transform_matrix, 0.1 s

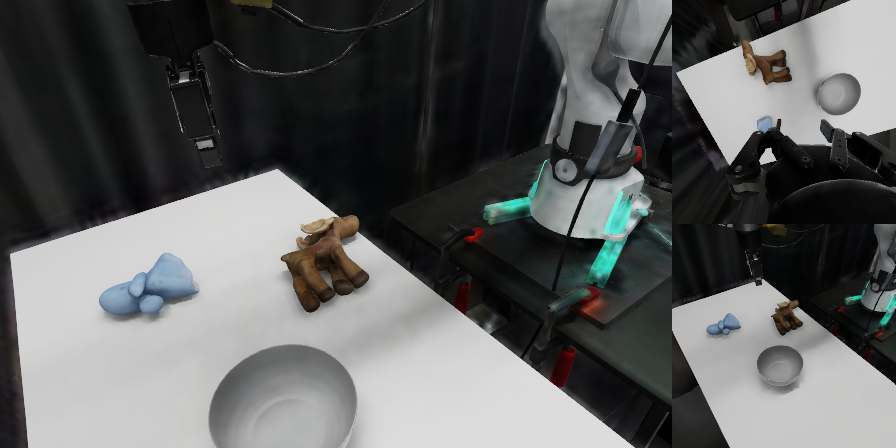R 578 -130 305, -7 2 -100, 29 96 0, 71. Camera 699 365 519, -41 -72 -56, -85 52 -5
matrix: -0.954 0.290 -0.073 0.578 0.289 0.957 0.022 -0.130 0.076 0.000 -0.997 0.305; gripper: 0.071

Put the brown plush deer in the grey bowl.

matrix: -0.965 0.256 -0.064 0.552 0.256 0.967 0.015 -0.140 0.066 -0.002 -0.998 0.286; gripper: 0.072
